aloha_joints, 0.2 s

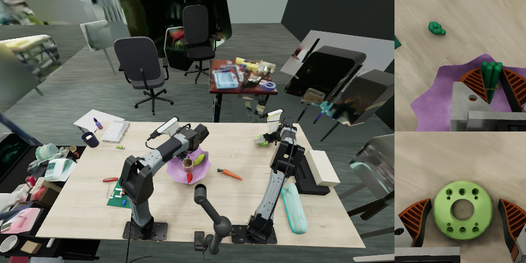R joints -26 144 123 -46 -26 -45, 557 -425 20, 50 26 -83, 43 -90 -2, 105. L joints -37 103 92 -73 -34 -83, 346 115 171, 41 40 -82, 73 -68 3, 29. Camera -130 -7 877, 66 3 -75, 3 -100 -1
[-0.644, 1.806, 1.613, -1.278, -0.590, -1.445, 0.27, -0.452, 2.513, 2.143, -0.801, -0.460, -0.793, 0.97]

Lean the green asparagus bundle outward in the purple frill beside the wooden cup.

[-0.649, 1.838, 1.558, -1.246, -0.592, -1.449, 0.22, -0.452, 2.516, 2.137, -0.800, -0.449, -0.787, 0.97]
